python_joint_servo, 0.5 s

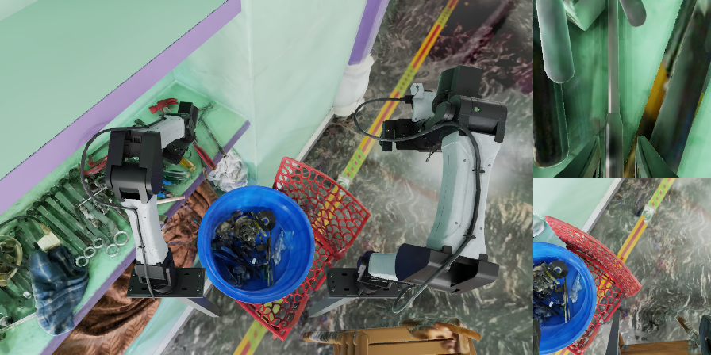R joints -13 76 99 -84 -6 -11, 273 -325 306, 47 0 -88, -1 -100 -1, 98. L joints -5 118 80 -44 -33 -78, 408 334 30, 16 53 -83, 96 -26 2, 23. Camera -146 6 868, 49 -1 -87, 0 -100 1
right.servo_j([-0.233, 1.335, 1.722, -1.473, -0.109, -0.193])
right.gripper.move(0.098)
left.servo_j([-0.089, 2.057, 1.388, -0.766, -0.574, -1.362])
left.gripper.move(0.023)

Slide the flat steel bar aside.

left.servo_j([-0.081, 2.098, 1.392, -0.761, -0.579, -1.352])
